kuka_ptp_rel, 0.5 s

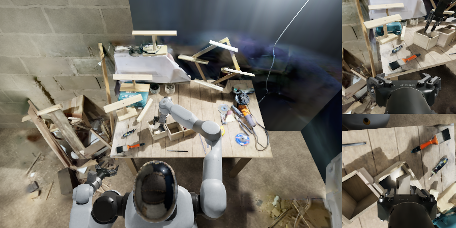R joints 20 84 -71 54 -5 32 -59, 610 64 100, 7 28 -96, 17 94 29, 40. L joints 128 -70 -75 -136 -28 32 31, 309 347 130, 79 -21 -58, -27 -96 -2, 102. Camera -146 -48 1369, 56 0 -83, 0 -100 0

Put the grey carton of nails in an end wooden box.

R: PTP_REL {A1 -1.13, A2 0.26, A3 -0.07, A4 -0.67, A5 -1.34, A6 0.10, A7 0.97}
R: GRIP(25.8)
